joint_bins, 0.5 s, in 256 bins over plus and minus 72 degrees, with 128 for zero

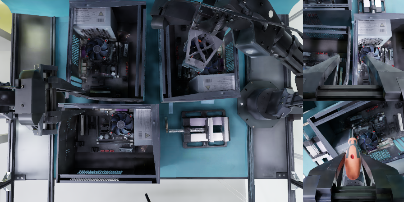R joints -21 12 -39 -1 117 1, 138 -107 362, -1 -1 -100, 93 -36 -1, 21. L joints 1 -42 25 -1 60 0, 2 187 353, 0 -71 -71, -100 -1 1, 41. Camera -19 14 830, 5 -2 -100, -1 -100 2

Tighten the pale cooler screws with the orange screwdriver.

113 117 143 129 124 123 0 128 128 128 128 128 128 152
